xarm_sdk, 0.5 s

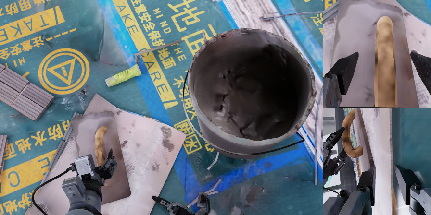R 260 83 18, 32 89 -33, -7 -32 -94, 28. L 349 271 56, 75 14 -64, 39 -88 27, 69. Camera 114 39 1176, 35 7 -94, 21 -98 0
right.set_servo_cartesian([259.7, 82.9, 18.5, -109.2, -2.3, -18.7])
right.set_gripper_position(231)
left.set_servo_cartesian([349.2, 271.1, 55.6, 157.6, -45.8, 40.2])
left.set_gripper_position(580)

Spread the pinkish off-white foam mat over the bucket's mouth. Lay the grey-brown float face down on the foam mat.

right.set_servo_cartesian([265.3, 98.6, 17.3, -109.4, -2.3, -18.7])
right.set_gripper_position(235)
left.set_servo_cartesian([360.2, 272.9, 47.2, 157.5, -46.2, 40.0])
left.set_gripper_position(130)
